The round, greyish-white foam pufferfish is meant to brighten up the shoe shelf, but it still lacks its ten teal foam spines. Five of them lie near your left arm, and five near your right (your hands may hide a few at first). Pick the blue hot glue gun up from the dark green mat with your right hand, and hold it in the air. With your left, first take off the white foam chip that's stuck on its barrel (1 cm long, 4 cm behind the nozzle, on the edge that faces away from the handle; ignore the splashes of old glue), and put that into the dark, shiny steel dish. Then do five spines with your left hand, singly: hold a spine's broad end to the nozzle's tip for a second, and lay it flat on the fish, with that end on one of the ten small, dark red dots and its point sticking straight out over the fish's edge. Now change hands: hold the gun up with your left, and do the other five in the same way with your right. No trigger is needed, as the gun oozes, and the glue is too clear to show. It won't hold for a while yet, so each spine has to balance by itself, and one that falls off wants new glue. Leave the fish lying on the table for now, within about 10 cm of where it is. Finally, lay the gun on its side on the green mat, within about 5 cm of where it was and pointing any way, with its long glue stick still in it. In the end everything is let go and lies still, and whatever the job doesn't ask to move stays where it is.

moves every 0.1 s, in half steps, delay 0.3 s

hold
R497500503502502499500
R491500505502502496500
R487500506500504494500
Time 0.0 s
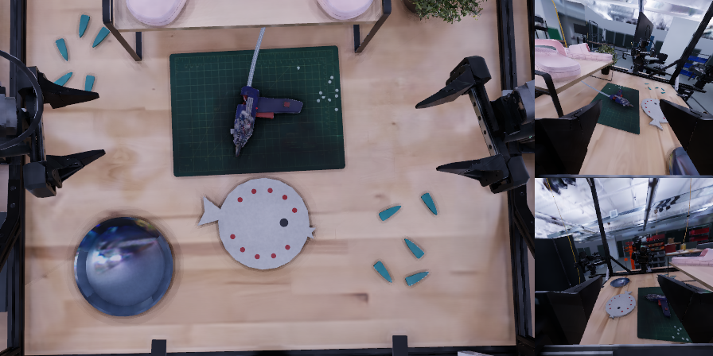C586 R549653274403488477475516596080 L441667280597518517521479405080

R482498510502504493500
R476498509504504492500
R470500514502506490500
R466504513504506489500
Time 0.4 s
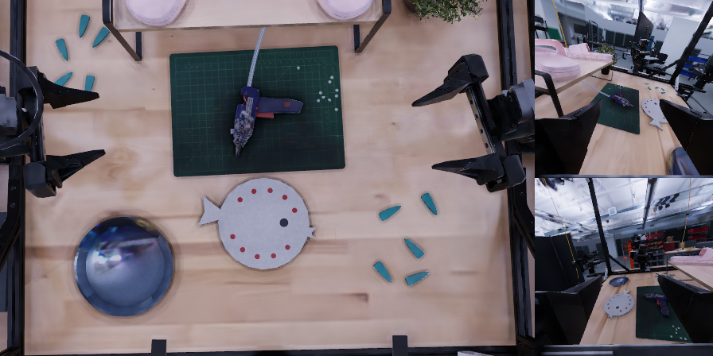C586 R548653275403490478477516596080 L441667280597518517521479405080

R460508518504508486500
R454512520506510485500
R450516521506510485500
R446522522506510485500
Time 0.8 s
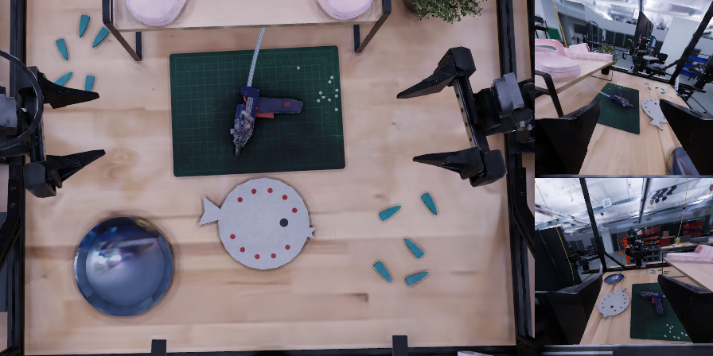C586 R541653278402498482482515597080 L441667280597518517521479405080

R441530523506508485500
R440536525506508485500
R440544525506508485500
R440552525507508484500
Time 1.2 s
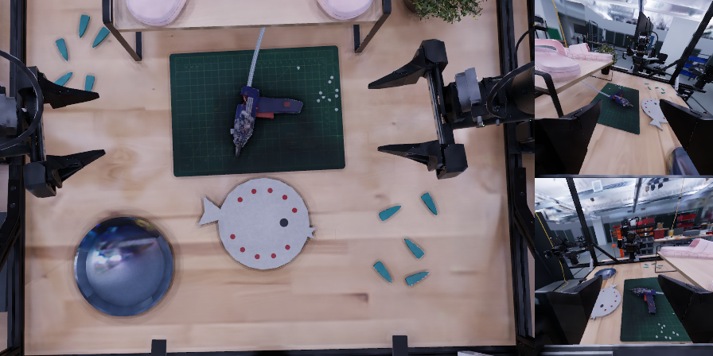C586 R531658282401510489490513599080 L441667280597518517521479405080

R441560526507508484500
R444566526507508484500
R450570524506506485500
R455572524506506485500
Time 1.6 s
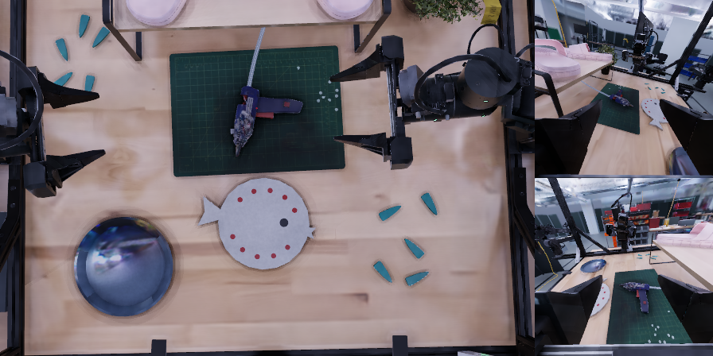C586 R519668287403523495497510599080 L441667280597518517521479405080

R461574522506506485500
R467574520507506486500
R474570519505504488500
R480564517504504489500
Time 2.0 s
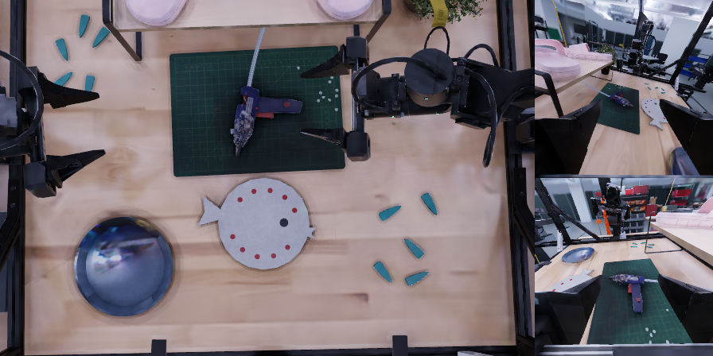C586 R510682292406534500502506600080 L441667280597518517521479405080

R485556513504504492500
R489548509504502492500
R492534506503502495500
R495520504
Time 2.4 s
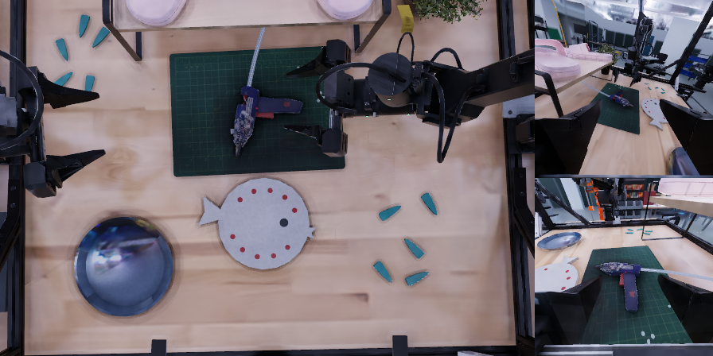C586 R505695295409541504505502600080 L441667280597518517521479405080

R501510502
R500502500
hold
hold
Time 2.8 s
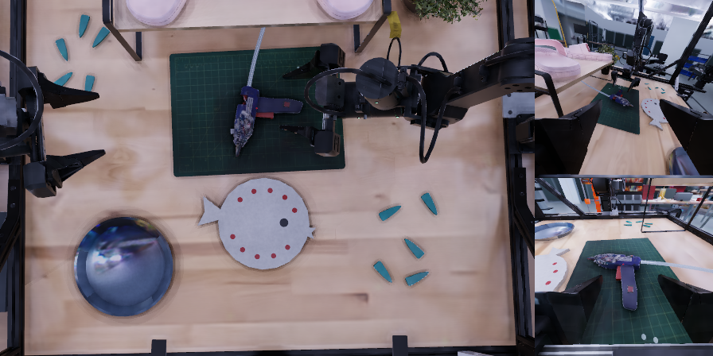C586 R504702296410544506507500600080 L441667280597518517521479405080

hold
R500514500500500500466 L500500500500500500460
R498524501500500500466 L500500500500500500460
R498528501500500503478 L500500500500500500460
R498530501500500503495 L500498500500500500469
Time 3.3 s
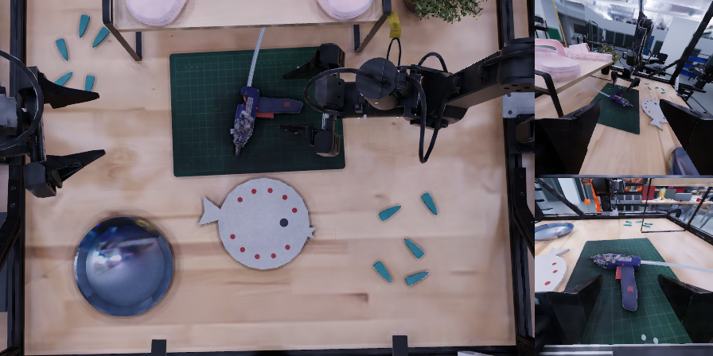C586 R504702296410544506507500600074 L441667280597518517521479405074

R500522500 L500500500500500500481
R499508498500498500460 L500498500500500500492
R499500498500498500460
R500500500500500500466
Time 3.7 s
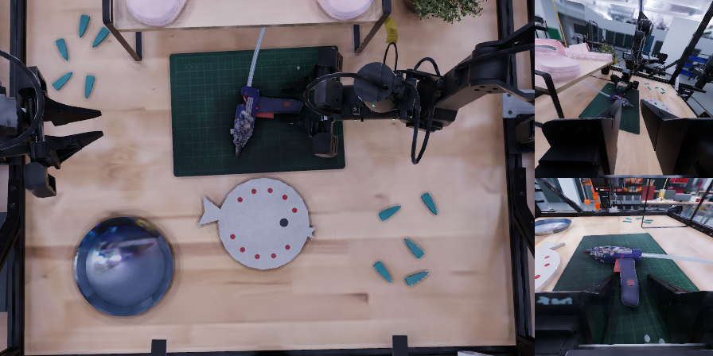C586 R504708297410543506507500600047 L441667280597519517521479405021

R500500500500500500475
R500500500500500500475
R500500497500500500475
R500486500
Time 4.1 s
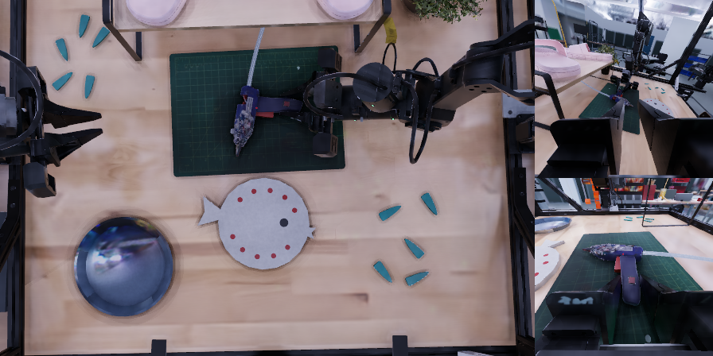C586 R504708297410543506506500600026 L441667280597519517521479405017

R503476500
R500470500
R500474500
R501476502501506507490
R505476503502510512490
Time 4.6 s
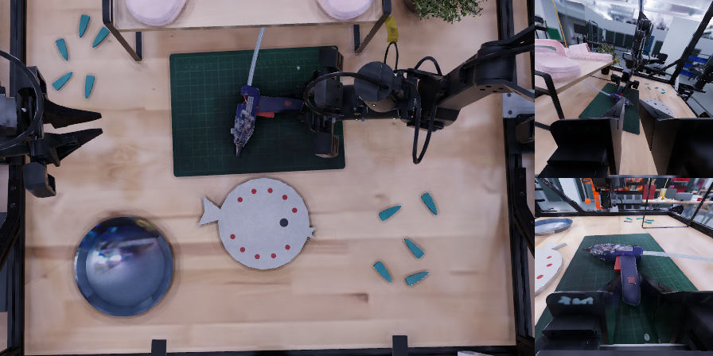C586 R504706296410543506506500600026 L441667280597519517521479405017

R510480502502512512490
R508484504502510509490
R504484502502510509490
R504484502502510509490
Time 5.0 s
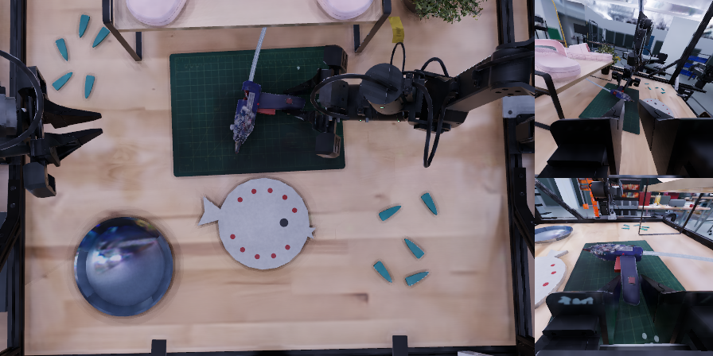C586 R505701296409539510510499599026 L441667280597519517521479405017

R505484503501508510490
R505488503501508507490
R504488502501508507490
R503490500502506506490
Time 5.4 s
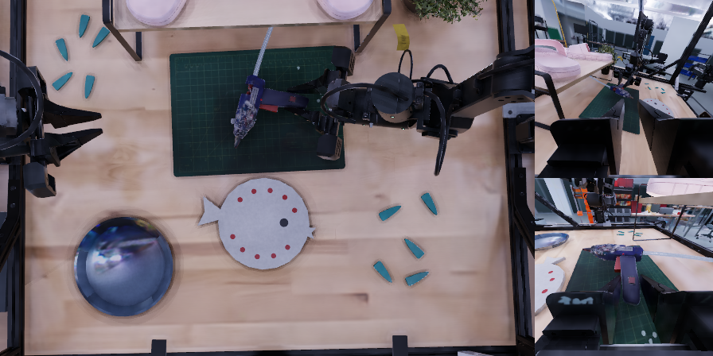C586 R506699297407534516516498599026 L441667280597519517521479405017

R503492500501504504490
R503492503501504504490
R504492502501506504490
R504490502501506507490
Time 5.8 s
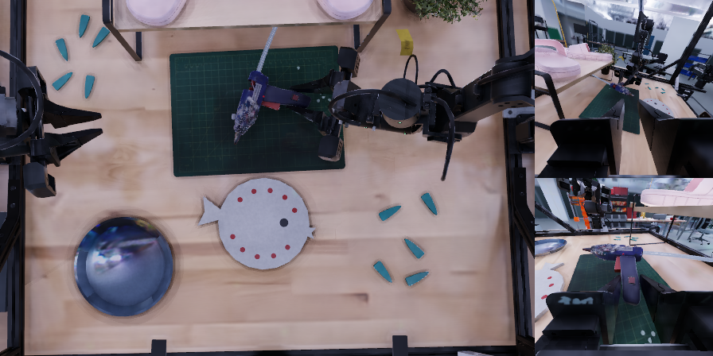C586 R506696297407530520521498598026 L441667280597519517521479405017

R501490502501506507490
R501492502501506504490
R504492502501506504490
R504492502501504504490
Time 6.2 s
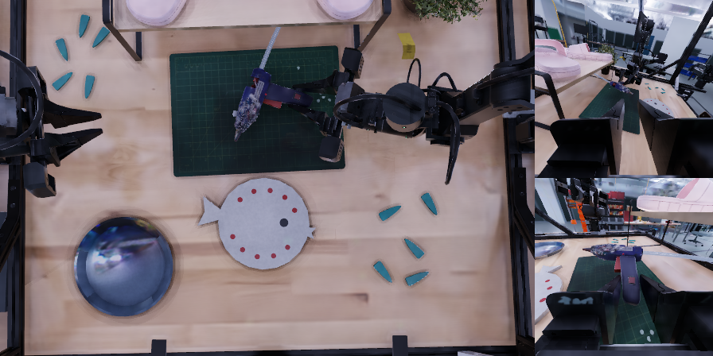C586 R507695297407526524524497597026 L441667280597519517521479405017

R504490502501504507490
R503492500501506504490
R501494502
hold
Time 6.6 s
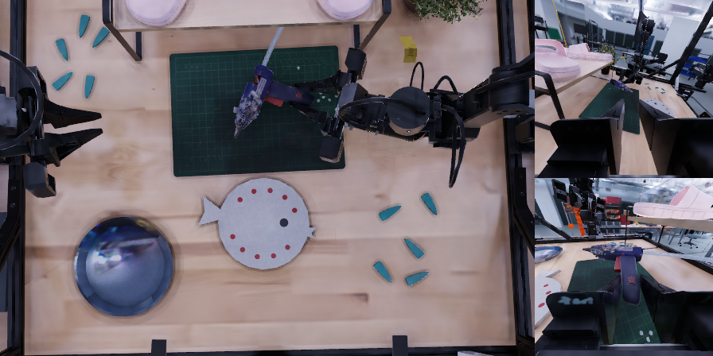C586 R508693298407523527528497596026 L441667280597519517521479405017

hold
hold
hold
hold
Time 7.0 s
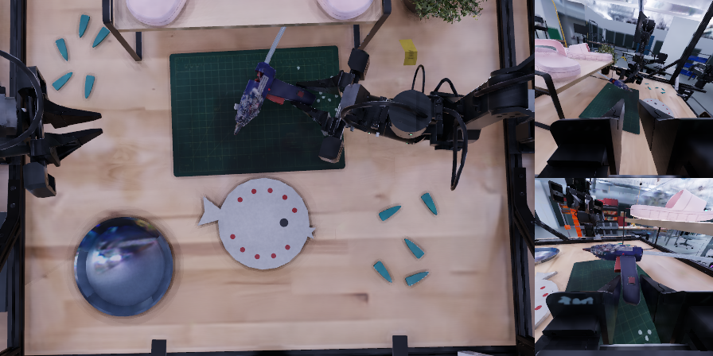C586 R508693298407522530530497595026 L441667280597519517521479405017

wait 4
L504498499496500498500
L510496497490498498500
L516494497486498499500
L520492496483498499500
L526490497479498497500
L532490494476498497500
L537492495472498498500
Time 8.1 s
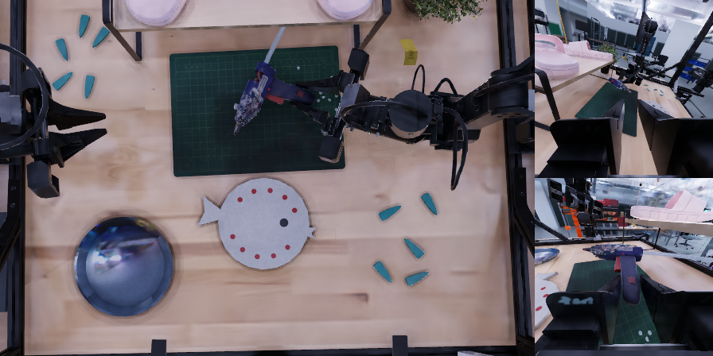C586 R508693298407522530530497595026 L442666280597519517522474406017

L543494495469498497500
L547498500468496496500
L551502502466494497500
L552504503465496496500
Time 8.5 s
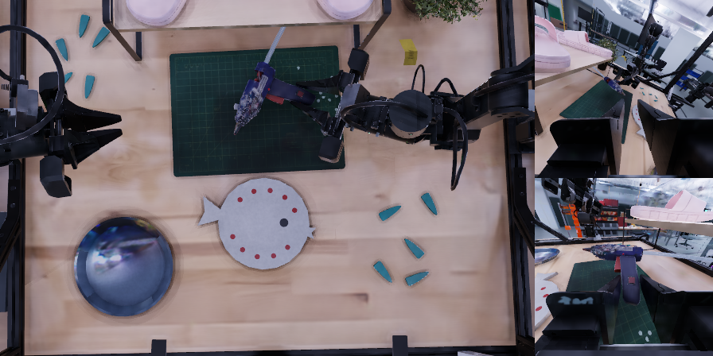C586 R508693298407522530530497595026 L449665279597521516523457413017

L555510506463496497500
L555520509463496497500
L556522513463494497500
L553528516463494497500
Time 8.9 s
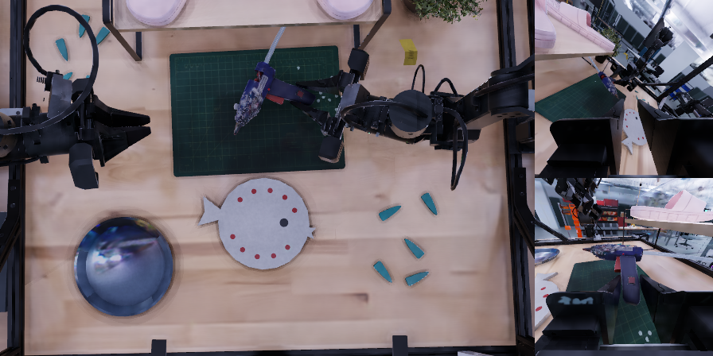C586 R508693298407522530530497595026 L458665280596523514526439425017

L549532519463494497500
L545536520465494496500
L541538521468494496500
L535538523468496496500
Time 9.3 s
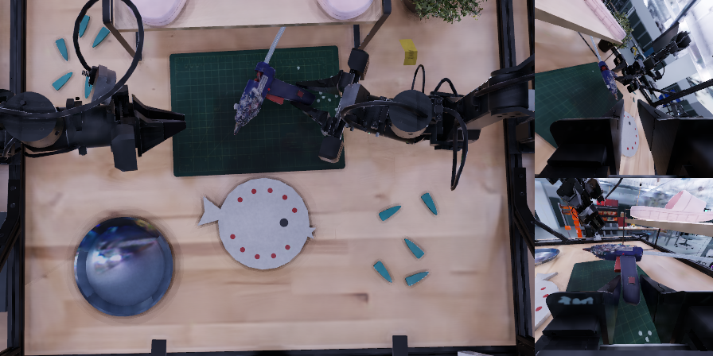C586 R508693298407522530530497595026 L470672283596527512529421446017

L528540521469496497500
L524538519473496496500
L518536519477496498500
L514532517480496498500
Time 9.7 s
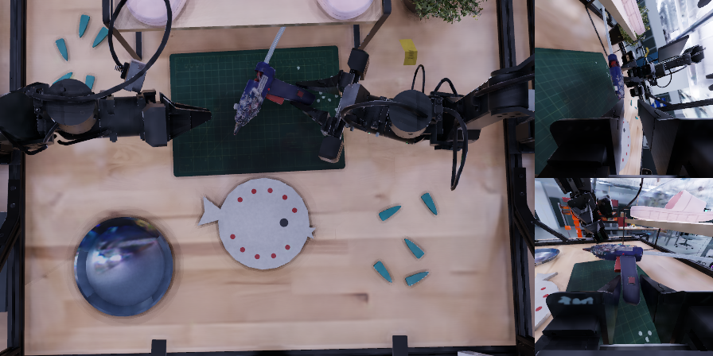C586 R508693298407522530530497595026 L478680287596528510529410467017

L510526512483498499500
L506518508487498497500
L502510506492500499500
L501504502
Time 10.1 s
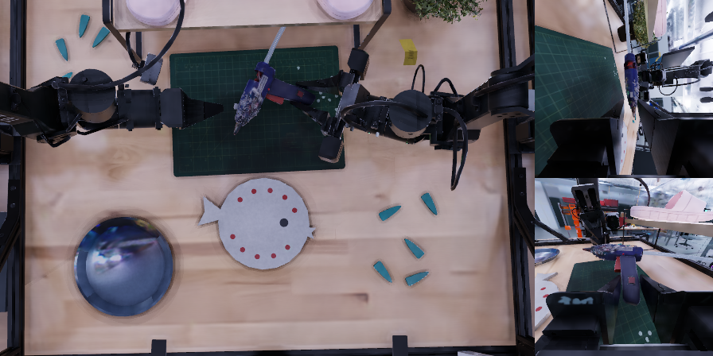C586 R508692298407522530530497595026 L481687290596528509529406483017

hold
hold
hold
hold
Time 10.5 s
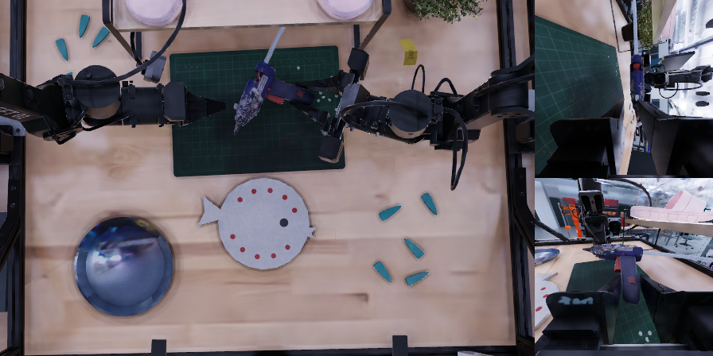C586 R508692298407522530530497595026 L481689291596528508529405488017

hold
L510494499502498499500
L520486499503498497500
L523490499
L520502502
L514502501
L506502500502500499484
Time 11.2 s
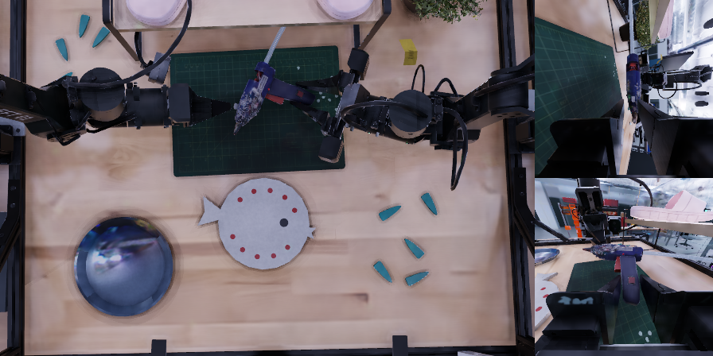C586 R508692298407522530530497595026 L483688291596527509528405487017

L503500500500500497484
L500502500500500500494
hold
hold
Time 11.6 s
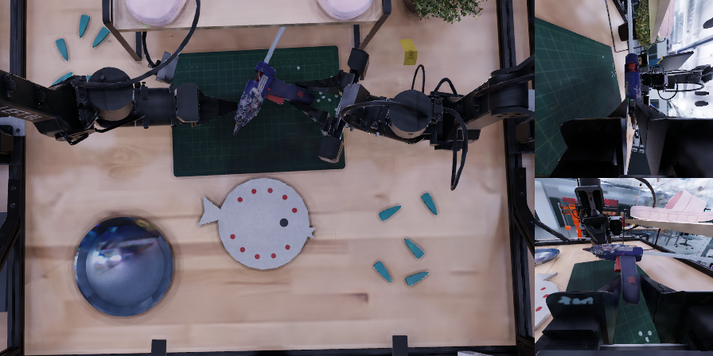C586 R508693298407522530530497595026 L486688291596526509527405487005

hold
L494500500
L489498499
L487498497
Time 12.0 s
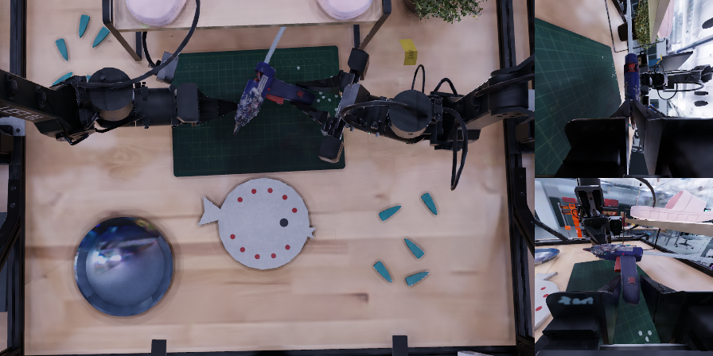C586 R508693298407522530530497595026 L486688291596526509527405487003

L490496498
L489498499
L489498499
L492496499
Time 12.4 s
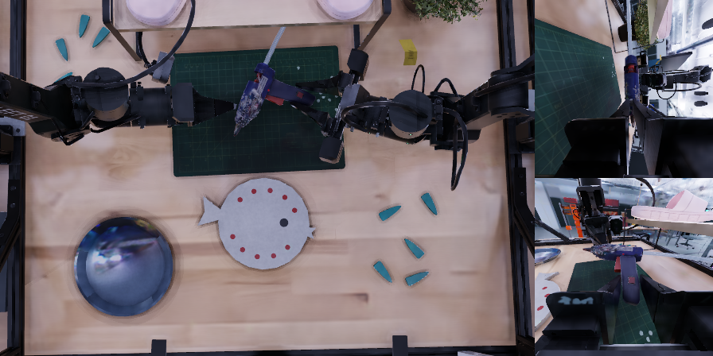C586 R508693298407522530530497595026 L485688291596526509527405487003

L492496499
L492498499
L492498499
L492496499
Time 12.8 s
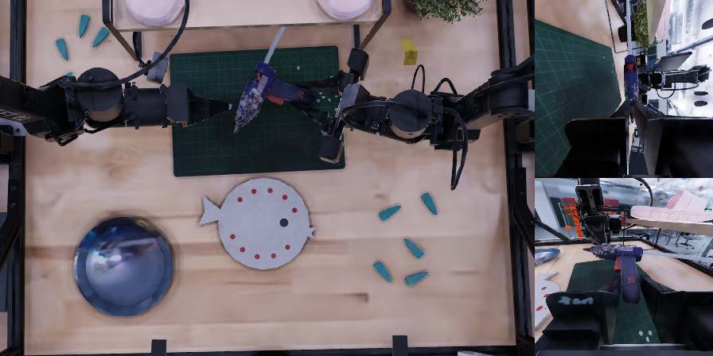C586 R508693298407522530530497595026 L483687291596526509527405487003

L492496499
L492496499
L492496499
L492496499
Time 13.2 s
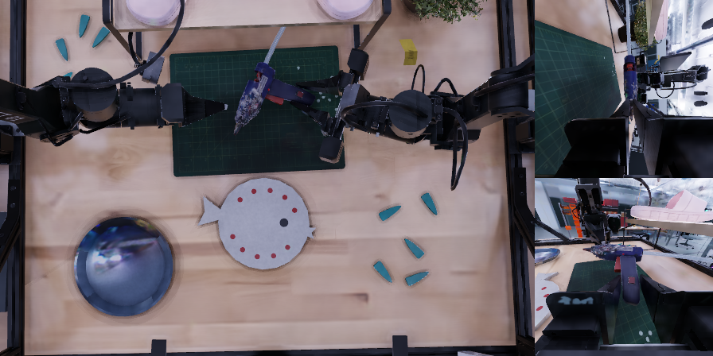C586 R508693298407522530530497595026 L481686291596526509527405487003

L492496499
L493500498
hold
hold
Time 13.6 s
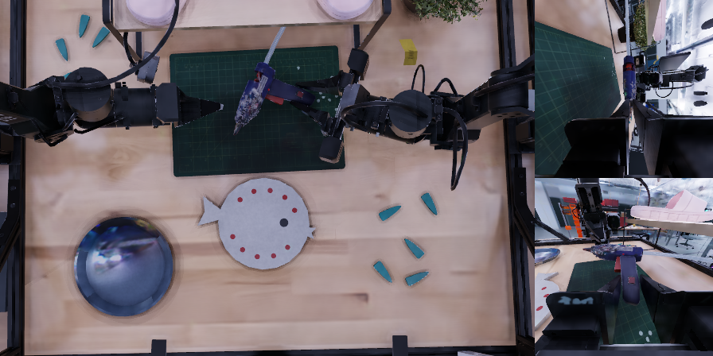C586 R508693298407522530530497595026 L480686291596526509527405487003

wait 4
L500502494501502502498
L502510477508508506498
L505516456516516513498
L504524434524526519498
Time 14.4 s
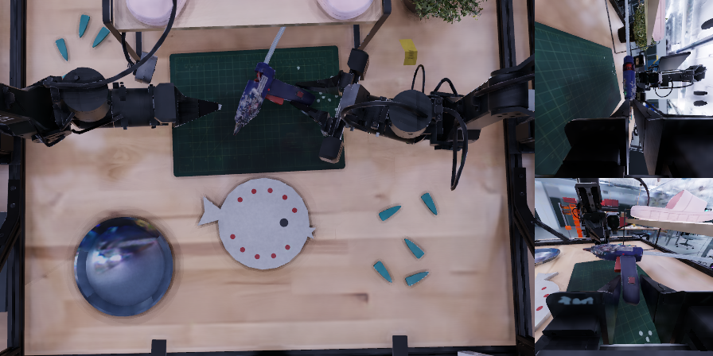C586 R508693298407522530530497595026 L479685291596526509527405487003

L499530415532534523498
L490534398541542523498
L479536387547548525498
L465538381552554524498
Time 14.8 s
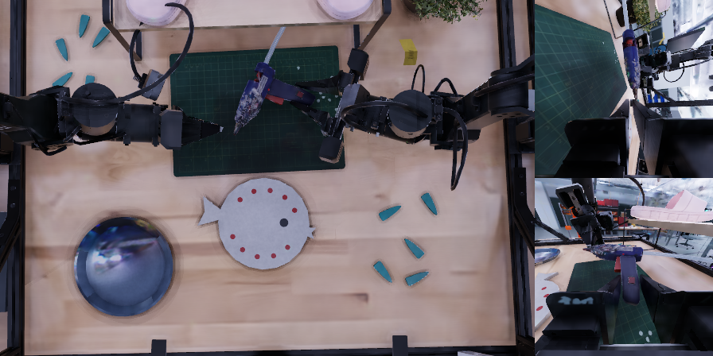C586 R508693298407522530530497595026 L479689280594535499534410471003

L451538379555562525498
L438534382556568521498
L426530393557570518498
L416526403557570515498
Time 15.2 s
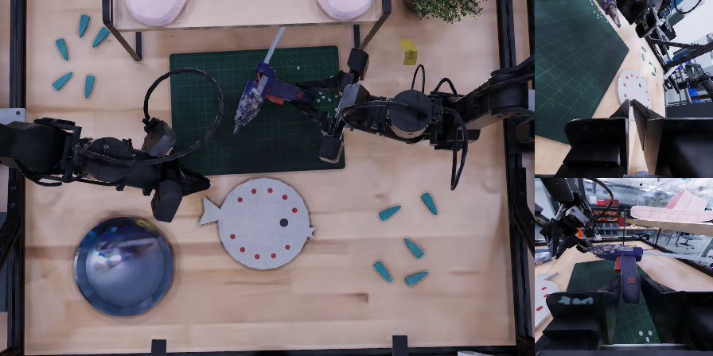C586 R508693298407522530530497595026 L473697257582554481529433432003

L411524418556570511498
L412516436550568507498
L416512450545564507498
L425508464538558505498
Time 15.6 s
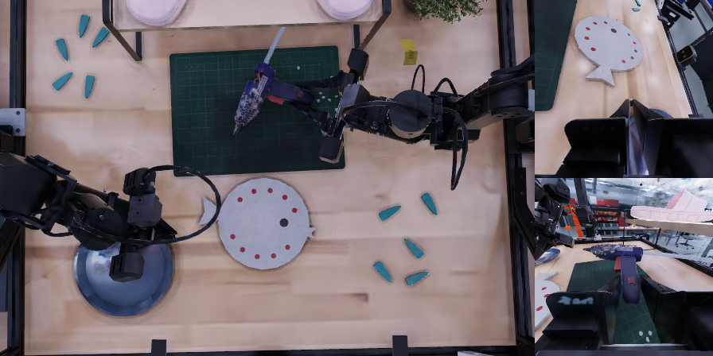C586 R508693298407522530530497595026 L457703237562573470493467406003

L437506475531548503498
L455500483523536499498
L472500492513520500498
L492500496506508500498
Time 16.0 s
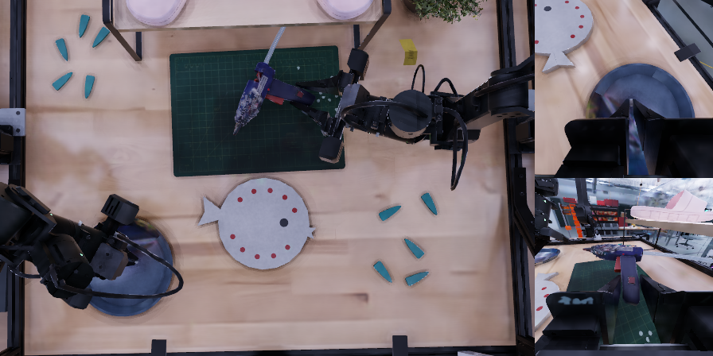C586 R508693298407522530530497595026 L442705228546583469456491410003

hold
hold
hold
hold
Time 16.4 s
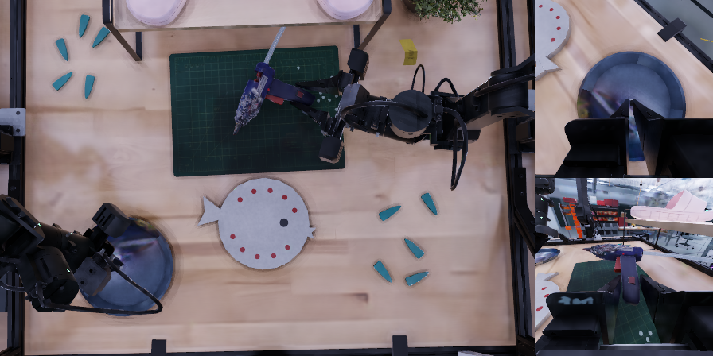C586 R508693298407522530530497595026 L436705226541587471441500419003

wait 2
L499508498
L500516497
L500520500
L500512500499500498514
L500504500499500498510
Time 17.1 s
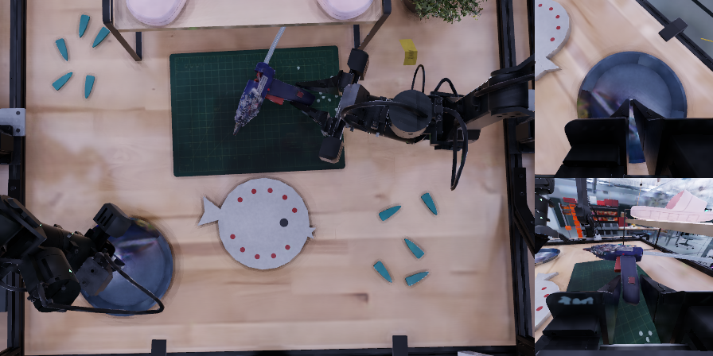C586 R508693298407522530530497595026 L436706226541587471441500419003

L500500500500500500507
hold
hold
hold
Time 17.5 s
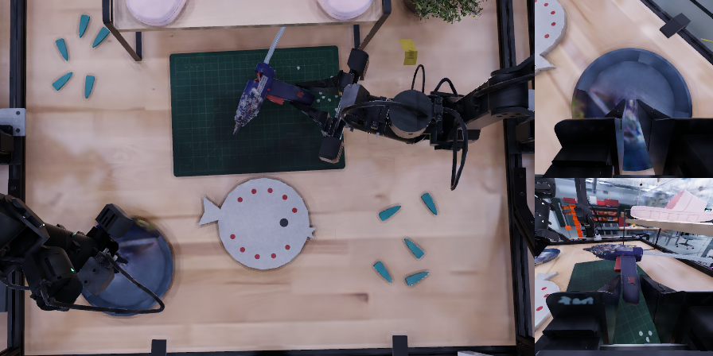C586 R508693298407522530530497595026 L436708226541586470441500419013

L498490501500500500515
L500476500500500500515
L498470501500500500509
L498470501
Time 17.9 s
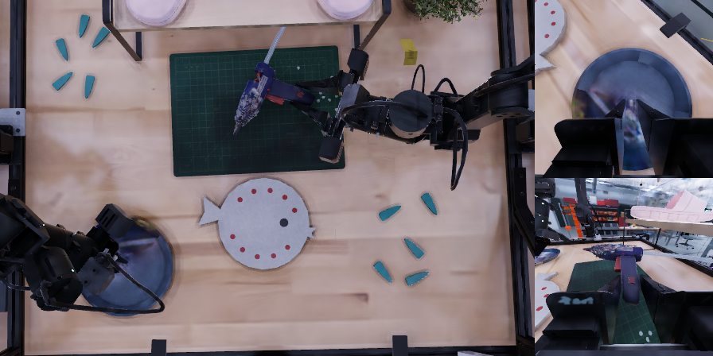C586 R508693298407522530530497595026 L436708226541586470441500419013

L498470501
L500478500
L500488500
hold
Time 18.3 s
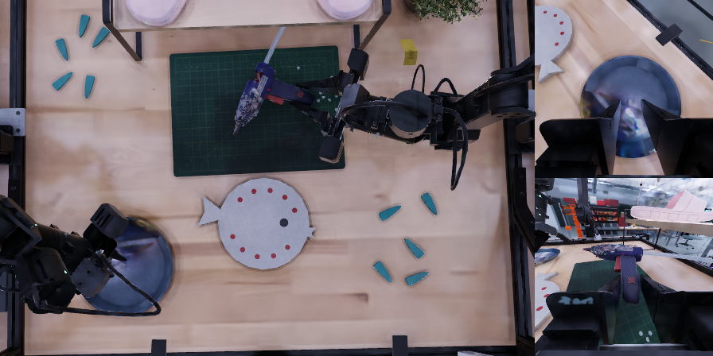C586 R508693298407522530530497595026 L436703226541586470441500419027

hold
hold
L505500506500496500500
L512502524500486503500
